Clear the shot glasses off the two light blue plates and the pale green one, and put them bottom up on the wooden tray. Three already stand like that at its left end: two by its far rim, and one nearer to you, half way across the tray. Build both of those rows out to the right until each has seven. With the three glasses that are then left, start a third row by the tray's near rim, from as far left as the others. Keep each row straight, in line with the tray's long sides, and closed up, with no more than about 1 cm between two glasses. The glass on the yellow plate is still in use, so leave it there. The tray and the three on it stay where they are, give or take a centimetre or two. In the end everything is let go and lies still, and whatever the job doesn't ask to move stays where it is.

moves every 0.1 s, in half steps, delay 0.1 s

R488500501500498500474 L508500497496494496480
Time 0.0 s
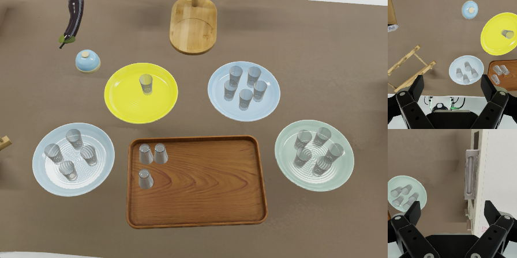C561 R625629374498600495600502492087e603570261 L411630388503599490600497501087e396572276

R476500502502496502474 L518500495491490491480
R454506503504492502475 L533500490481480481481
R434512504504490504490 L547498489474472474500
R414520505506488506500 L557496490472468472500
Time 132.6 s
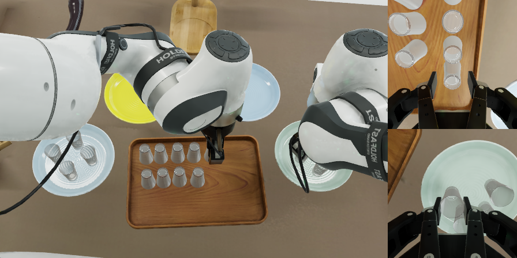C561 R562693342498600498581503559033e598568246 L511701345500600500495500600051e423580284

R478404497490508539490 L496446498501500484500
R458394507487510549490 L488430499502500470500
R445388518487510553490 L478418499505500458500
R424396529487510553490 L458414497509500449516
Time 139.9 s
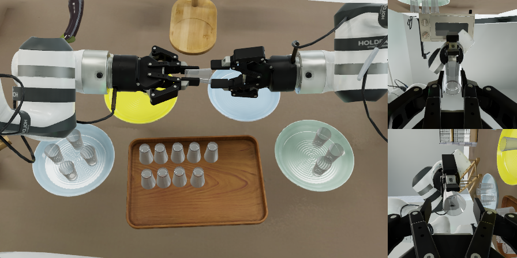C561 R508664369401512501511599498061e589578279 L500664369599513503497501600027e406575283

R566504464493506450500 L486496467499500552490
R577512455493506450500 L511504455501500552490
R585522450493506452500 L529512450501502552490
R563522458494504464500 L528516460500502538490
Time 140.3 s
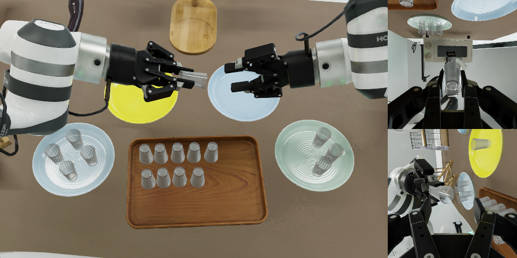C561 R519665366407537504537593493061e594572267 L500664365592539504496501600027e402572273

R563528458494504466500 L530520462500502536490
R567538458492504462500 L530528466498502538490
R558536464492502468500 L524528472498502534490
R562534464494504466500 L532524472500502536490
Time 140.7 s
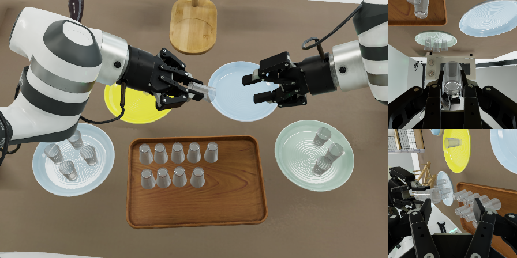C561 R529669361415553506552585489061e598570259 L504667359583556503495501600027e402571268

R570536461494504462500 L536524472500502538490
R562532466494504468500 L535520478500502532490
R566530462494504466500 L541522475500502534490
R572532459494504464500 L540530473498502538490
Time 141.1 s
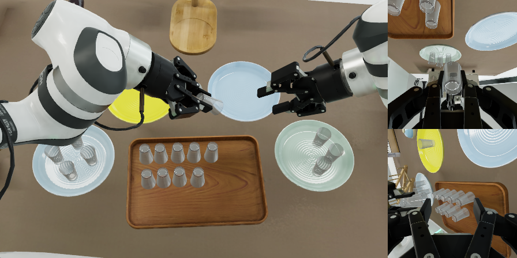C561 R538674358426567507565574485061e600569253 L508669354571571503495500600027e403571266

R562528466494502468500 L535530480498502532490
R566530464494504466500 L543534479498502534490
R572534461494504462500 L545544479498502538490
R562530466494504466500 L541544487496502534490
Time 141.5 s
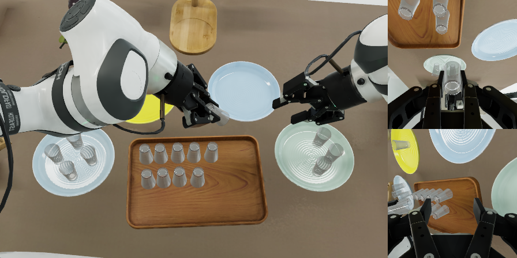C561 R548679354439579507577561480061e602569247 L511671349556583504495499600027e405571266

R566530464494504464500 L549548489496502534490
R574534461494504462500 L552556491495504540490
R562530466494504468500 L544552495494504534490
R566532466494504466500 L544552499492504537490
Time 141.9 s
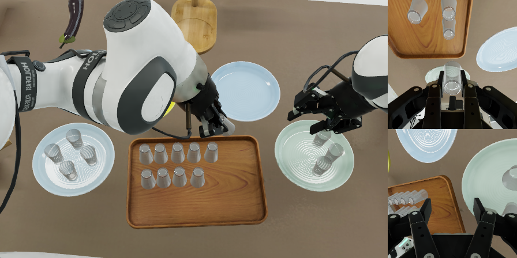C561 R558683350453588506585547476061e602568243 L516675345540592505494497600027e409572268

R566530466494504466500 L538552502492504537490
R566530468494504466500 L532552504492502537490
R558528470494504466500 L531550508492502537490
R548526475494504468500 L525548510494502534490
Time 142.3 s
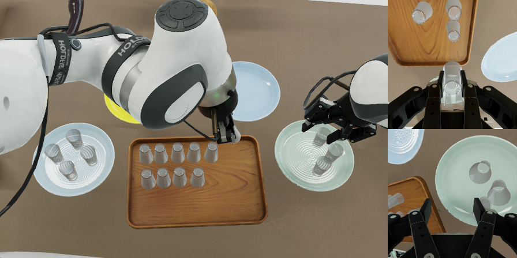C561 R567687346468595505591532473061e601568240 L519679344525597503495498600027e414574273

R541524477494504472500 L521546513494502532490
R533522482496502476500 L517544515494502528490
R529518484497502480500 L513540515496502524490
R527516486497502482500 L509538515495502522490
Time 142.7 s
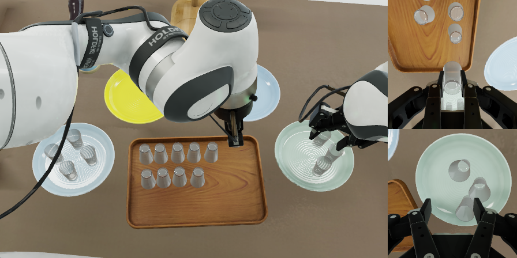C561 R571690344479598503593521470061e600568239 L521681343513599502495499600027e419577277

R527514486497502482500 L505538514495502522490
R527514486497500482500 L503536514495502522490
R527514488497500482500 L503536514497502522490
R521512489497500486500 L503534516497502518490
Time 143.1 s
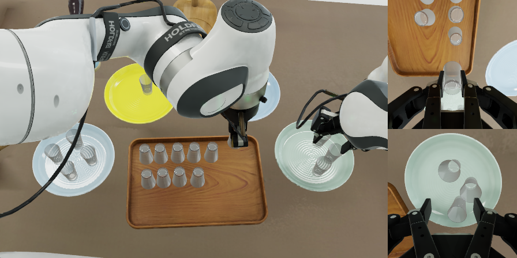C561 R574692343486599503594515469061e599568239 L522683343506600501495499600027e422579280

R517508491497500490500 L503532514497502514490
R514506493497500492500 L501530514497502510490
R514504495498498494500 L499528514499502510490
R512504495498498494500 L499528514499502510490
